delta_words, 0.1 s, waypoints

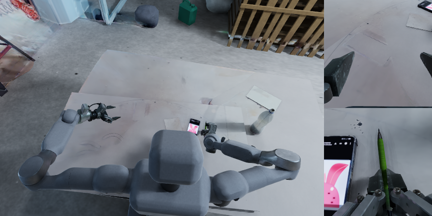R 339 1221 610, 11 77 63, 98 0 -18, 8. L -276 1068 661, 77 47 44, 49 0 -87, 87. Camera 1245, 2 84 55, 100 -2 0

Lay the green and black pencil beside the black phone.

R right 1 down 14 near 1 tipaway 0 open 18 L right 1 near 1 ccw 1 open 1
